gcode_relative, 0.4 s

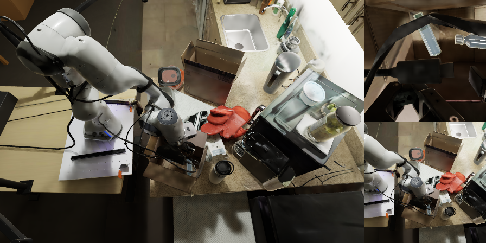R 418 -235 203, 15 -9 -98, -86 48 -17, 63. Camera 390 -531 1128, 4 45 -89, 100 -9 0

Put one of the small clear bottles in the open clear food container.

G91 G1 X5.1 Y-3.1 Z-45.2 A0.0 B0.0 C0.1 S62.6
